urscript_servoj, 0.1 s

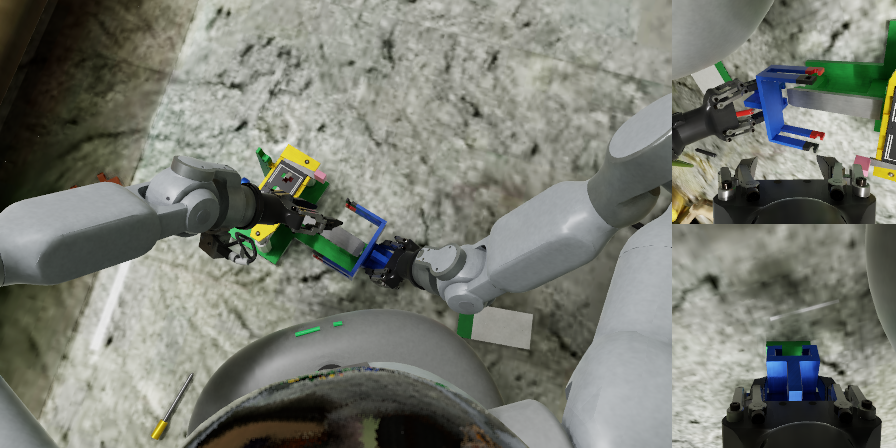R joints 12 52 -117 103 -98 -10 -30, 314 -120 105, 35 36 -86, -72 69 0, 52. L joints -20 -53 94 -96 76 -17 -5, 380 -40 250, 0 -67 -75, 68 54 -49, 66. Camera 115 -5 1261, 24 -5 -97, -20 -98 0
servoj([0.2176, 0.9095, -2.0501, 1.8006, -1.7025, -0.1737, -0.5256]) # right
rq_move(118) # right
servoj([-0.3406, -0.9210, 1.6396, -1.6697, 1.3201, -0.2975, -0.0899]) # left
rq_move(80) # left

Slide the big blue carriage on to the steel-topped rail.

servoj([0.2099, 0.9127, -2.0474, 1.7918, -1.7118, -0.1889, -0.5267]) # right
rq_move(225) # right
rq_move(81) # left
